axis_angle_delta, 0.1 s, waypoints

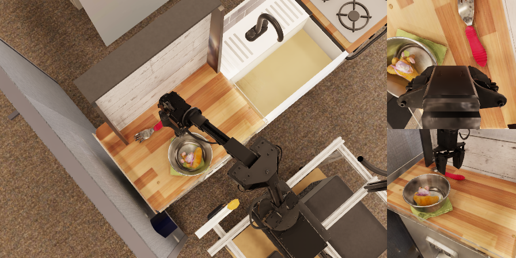R 335 59 75, -13 5 -99, 93 -35 -14, 45. Camera 122 184 1194, 15 -13 -98, -63 -78 1

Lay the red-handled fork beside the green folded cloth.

position: 1.5 0.8 0.1; rotation: -0.12 -0.31 0.94 9.5; gripper: 4.5
